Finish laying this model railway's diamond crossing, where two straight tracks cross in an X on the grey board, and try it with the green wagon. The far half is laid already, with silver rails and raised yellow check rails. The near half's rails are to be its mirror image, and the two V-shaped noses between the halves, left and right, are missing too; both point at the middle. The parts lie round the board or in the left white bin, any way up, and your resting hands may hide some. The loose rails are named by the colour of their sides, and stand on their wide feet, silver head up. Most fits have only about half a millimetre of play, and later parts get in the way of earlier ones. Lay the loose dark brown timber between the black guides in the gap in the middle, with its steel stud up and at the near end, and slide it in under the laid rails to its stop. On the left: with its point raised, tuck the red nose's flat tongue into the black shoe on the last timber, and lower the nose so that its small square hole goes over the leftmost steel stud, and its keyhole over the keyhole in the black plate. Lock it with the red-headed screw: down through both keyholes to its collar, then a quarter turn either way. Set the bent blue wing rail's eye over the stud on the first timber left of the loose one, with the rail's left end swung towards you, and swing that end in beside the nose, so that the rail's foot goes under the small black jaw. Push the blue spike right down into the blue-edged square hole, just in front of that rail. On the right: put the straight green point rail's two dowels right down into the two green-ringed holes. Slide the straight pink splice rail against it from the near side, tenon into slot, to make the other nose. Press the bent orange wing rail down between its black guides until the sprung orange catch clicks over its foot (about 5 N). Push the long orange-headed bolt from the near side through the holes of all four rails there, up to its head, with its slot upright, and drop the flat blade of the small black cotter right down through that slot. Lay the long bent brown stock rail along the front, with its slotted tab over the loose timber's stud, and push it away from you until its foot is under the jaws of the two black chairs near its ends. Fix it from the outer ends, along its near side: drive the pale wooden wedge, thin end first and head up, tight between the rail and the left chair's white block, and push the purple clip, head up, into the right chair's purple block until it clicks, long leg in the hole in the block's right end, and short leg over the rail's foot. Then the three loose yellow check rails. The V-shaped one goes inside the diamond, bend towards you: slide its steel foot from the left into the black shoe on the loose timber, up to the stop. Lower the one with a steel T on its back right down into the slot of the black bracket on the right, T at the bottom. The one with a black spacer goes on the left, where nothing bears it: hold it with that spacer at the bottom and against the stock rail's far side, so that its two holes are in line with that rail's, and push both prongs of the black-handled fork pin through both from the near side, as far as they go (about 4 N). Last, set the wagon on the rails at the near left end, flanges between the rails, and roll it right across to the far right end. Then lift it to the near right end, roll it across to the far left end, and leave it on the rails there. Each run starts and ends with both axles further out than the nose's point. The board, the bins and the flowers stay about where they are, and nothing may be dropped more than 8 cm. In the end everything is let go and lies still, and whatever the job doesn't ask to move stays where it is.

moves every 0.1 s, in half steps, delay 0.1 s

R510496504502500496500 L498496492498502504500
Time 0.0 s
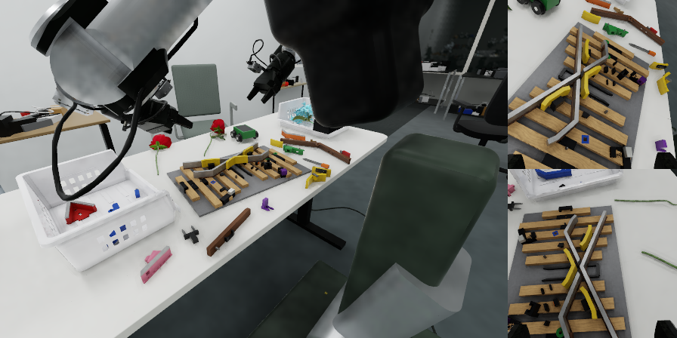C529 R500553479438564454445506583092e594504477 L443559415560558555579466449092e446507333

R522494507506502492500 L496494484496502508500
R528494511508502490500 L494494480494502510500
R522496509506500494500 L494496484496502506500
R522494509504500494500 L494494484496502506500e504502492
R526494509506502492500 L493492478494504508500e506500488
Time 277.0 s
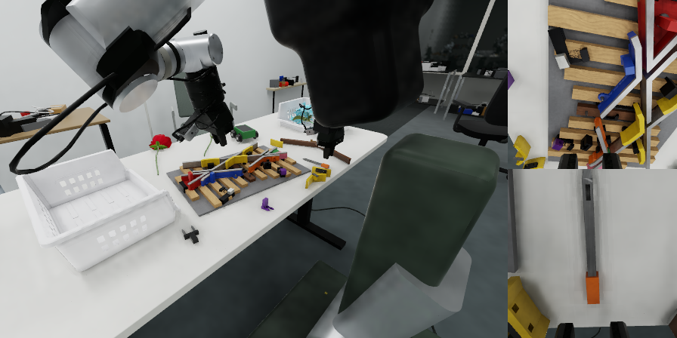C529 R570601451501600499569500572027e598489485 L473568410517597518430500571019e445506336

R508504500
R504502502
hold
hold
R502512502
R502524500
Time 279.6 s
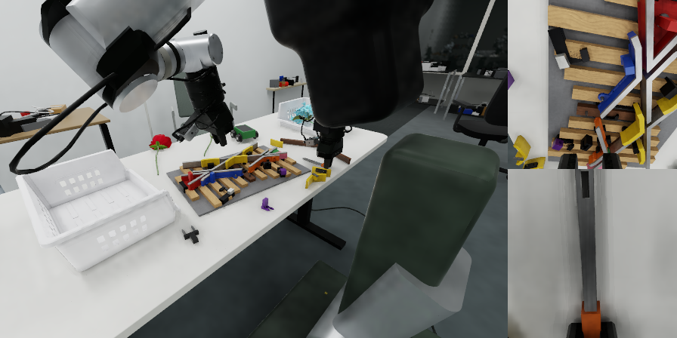C529 R571612450501600498568501573012e597496482 L473568410517597518430500571019e445506336

R500464502e520478506
R500452504e524470507
R502470502
R502490504
hold
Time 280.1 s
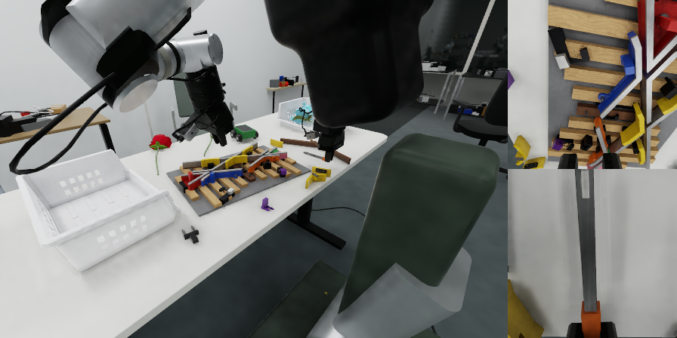C529 R571605450501600498568501574012e600492483 L473568410517597518430500571019e445507336

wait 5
R490496494500502500490 L502500502498496498500
R480492488 L502502504496492496500
R472488483500504502490 L504502508496490494500
R480492486 L502500506496492496500
R480494486500502500490 L506502510492484492500
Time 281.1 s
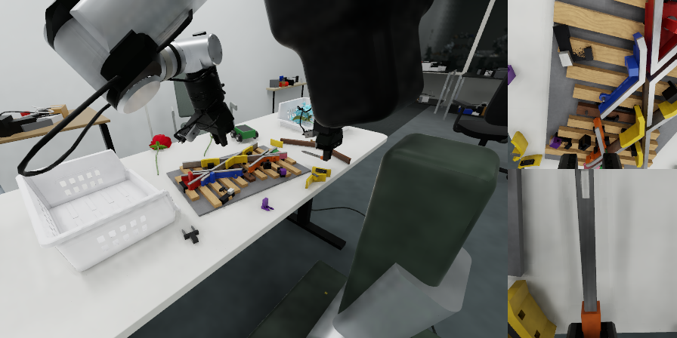C529 R568603449501600499569500572012e599493483 L474568411519597516426503567019e445507338

R478492487 L508504514486474484500
R480494488498502502490 L506502512492482490500
R482494488 L504502514492482490500
R478492487500504500490 L510506514486474484500
R480494488 L506504512492482490500
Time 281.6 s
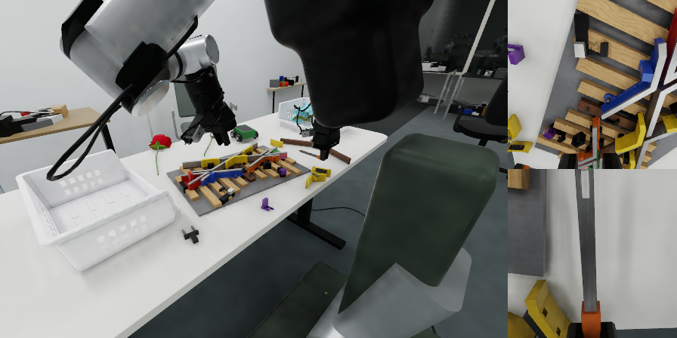C529 R565601446502600499571500571012e597494483 L475569413527596511416518552019e447510342

R480494486 L506502512492482490500
R480492484498504500490 L508504514486474484500
R482494486 L506502512492482490500
R482494490 L506502512492482490500
R478492487500502500490 L508504514486474484500
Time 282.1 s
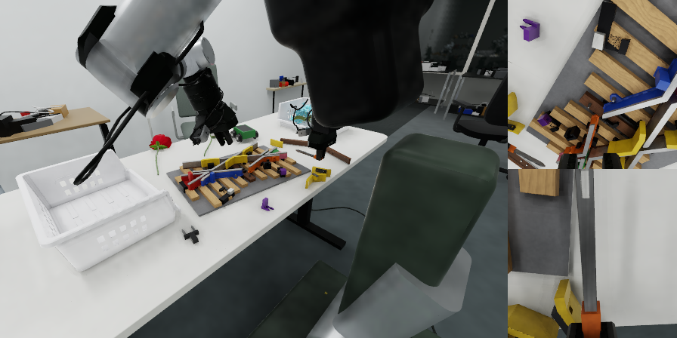C529 R560599444502600498572500569012e595496483 L477571416534594508411530534019e449512346

R480494488e498512492 L506502512492482490500
R482496486500502502490e498514492 L506502512492482490500
R482494482 L510504514486474484500
R484496484 L506502510490482490500
R480494488498502502490 L506502510492482490500
